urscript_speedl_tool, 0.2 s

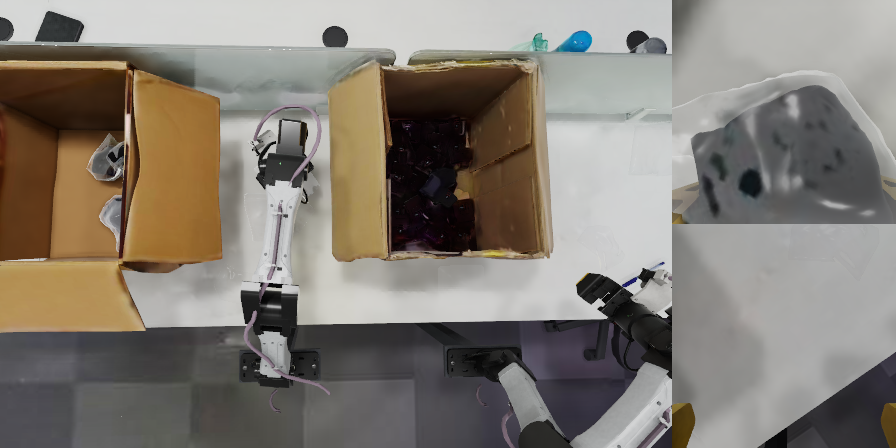R 622 766 -93, 23 91 33, 82 0 -57, 93. L -86 905 198, -17 97 20, 78 1 62, 70. Camera 984, 5 100 8, 100 -5 0

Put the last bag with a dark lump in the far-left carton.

speedl(in_tool([0.000, 0.000, 0.000, 0.00, 0.00, 0.00]), a=5) # right
rq_move(1) # right
speedl(in_tool([0.055, -0.012, -0.100, -0.09, 0.21, -0.02]), a=5) # left
rq_move(172) # left
